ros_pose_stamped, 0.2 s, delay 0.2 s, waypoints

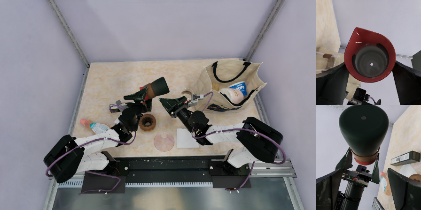R 267 15 229, 81 57 13, 25 -14 -96, 85. L 314 99 233, 99 -16 -3, 6 22 97, 75. Camera -172 16 942, 51 4 -86, 0 -100 -4
right_pose: {position: {x: 0.2674, y: 0.0153, z: 0.2290}, orientation: {x: -0.621, y: 0.224, z: -0.430, w: 0.616}}
right_gripper: {position: 0.0854}
left_pose: {position: {x: 0.3142, y: 0.0989, z: 0.2329}, orientation: {x: 0.490, y: 0.522, z: 0.388, w: 0.581}}
left_gripper: {position: 0.0749}

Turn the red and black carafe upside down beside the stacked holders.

right_pose: {position: {x: 0.2703, y: 0.0166, z: 0.2294}, orientation: {x: -0.618, y: 0.224, z: -0.435, w: 0.616}}
right_gripper: {position: 0.0864}
left_pose: {position: {x: 0.3139, y: 0.0984, z: 0.2321}, orientation: {x: 0.494, y: 0.520, z: 0.390, w: 0.577}}
left_gripper: {position: 0.0341}
